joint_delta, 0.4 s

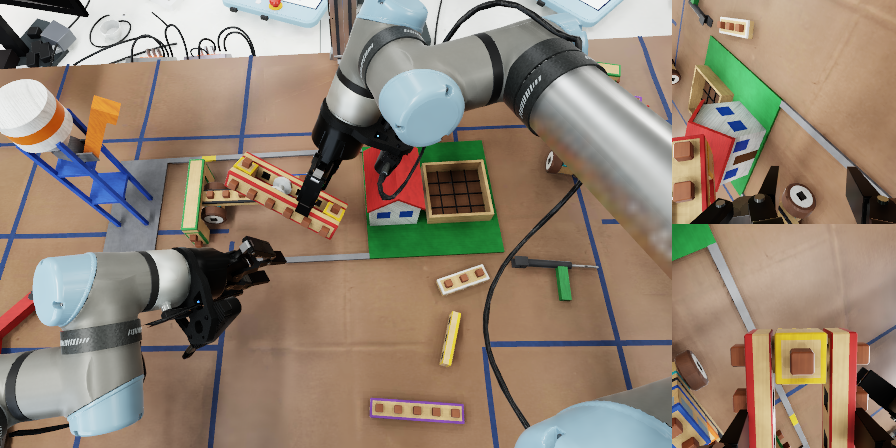R joints 107 -63 78 -92 -62 124, 516 55 205, -33 40 -85, -85 26 45, 67. L joints -83 -83 -143 -26 52 149, 418 122 156, 31 -58 -75, -40 63 -66, 47. Camera 192 -19 828, 41 5 -91, 0 -100 -5

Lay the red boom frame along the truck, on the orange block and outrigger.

R536537434493454507460 L502489494515499503500
